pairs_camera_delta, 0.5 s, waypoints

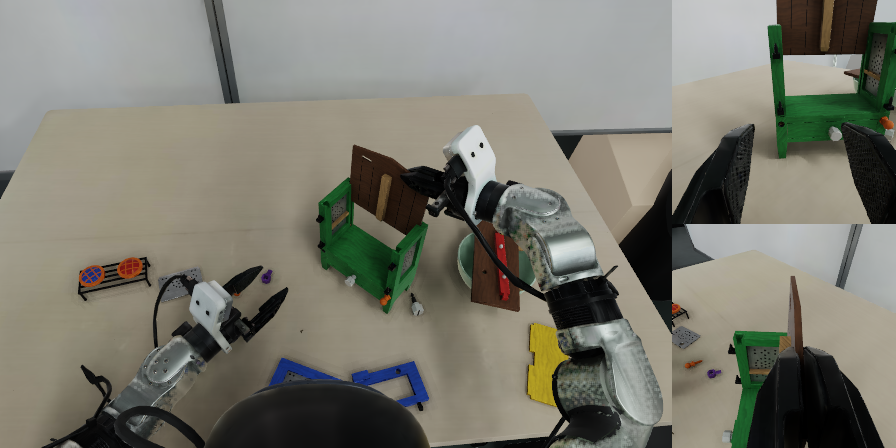R 99 -62 595, -75 -34 57, 63 -61 48, 4. L -95 84 631, 67 -62 41, 74 54 -40, 50. Camera 671, 2 -63 -78

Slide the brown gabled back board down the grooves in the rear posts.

R: position x=+1 y=+2 z=+4 rotation rx=-1.1 ry=-0.1 rz=+0.1 grip=-4 | L: position x=+0 y=+0 z=+0 grip=+1
